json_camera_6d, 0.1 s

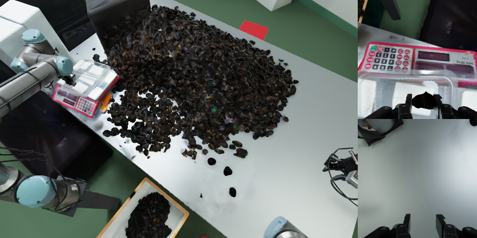R 621 222 760, 0 45 89, -69 -65 33, 42. L -608 -205 1051, 0 45 89, -94 -31 16, 36. Camera 1018, 0 -45 -89
{"right": {"position": [0.621, 0.222, 0.760], "rotation": [-0.728, 0.613, -0.308, -0.686, -0.651, 0.326], "gripper": 0.042}, "left": {"position": [-0.608, -0.205, 1.051], "rotation": [-0.348, 0.838, -0.421, -0.938, -0.310, 0.158], "gripper": 0.036}}

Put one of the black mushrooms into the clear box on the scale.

{"right": {"position": [0.622, 0.222, 0.760], "rotation": [-0.727, 0.614, -0.307, -0.686, -0.650, 0.326], "gripper": 0.042}, "left": {"position": [-0.611, -0.194, 1.077], "rotation": [-0.347, 0.837, -0.423, -0.938, -0.309, 0.157], "gripper": 0.035}}
